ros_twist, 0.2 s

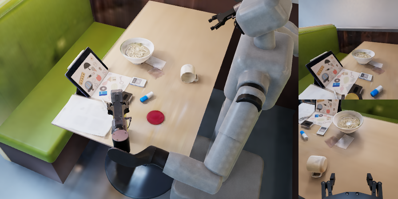R 250 -435 258, 76 31 -57, 36 -93 -2, 71. L 493 255 229, 48 -84 -23, -87 -50 -1, 30. Camera 90 895 1090, 25 -61 -75, -93 -37 0

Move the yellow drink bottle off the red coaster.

right_twist: {linear: {x: 0.000, y: 0.000, z: 0.000}, angular: {x: 0.00, y: 0.00, z: 0.00}}
right_gripper: {position: 0.071}
left_twist: {linear: {x: 0.000, y: 0.002, z: -0.028}, angular: {x: 0.00, y: 0.00, z: 0.00}}
left_gripper: {position: 0.000}
